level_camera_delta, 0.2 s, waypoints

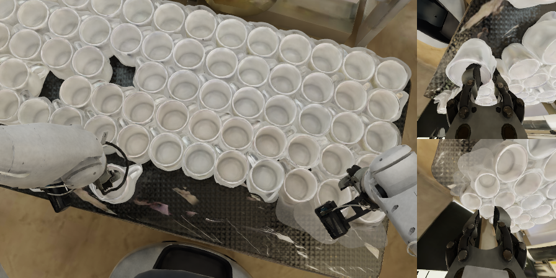R 320 937 68, 0 100 0, -53 0 85, 30. L -247 1014 117, -1 100 0, -50 -1 87, 20. Camera 1144, 0 98 19, 100 0 0

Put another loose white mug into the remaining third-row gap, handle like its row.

R500500500500500500501 L500447503501499500493
